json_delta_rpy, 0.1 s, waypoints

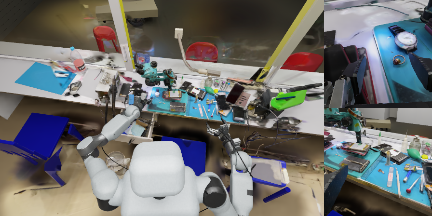R 425 -344 222, 94 23 -25, 24 -97 2, 100. L 754 82 50, 79 -32 -52, -37 -93 1, 57. Camera -107 -18 1215, 54 0 -84, -3 -100 -2

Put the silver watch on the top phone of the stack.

{"left": {"position": {"x": 7.5, "y": -24.9, "z": 1.5}, "rotation": {"roll": -0.1, "pitch": -1.0, "yaw": -2.0}, "grip": 0.58}}
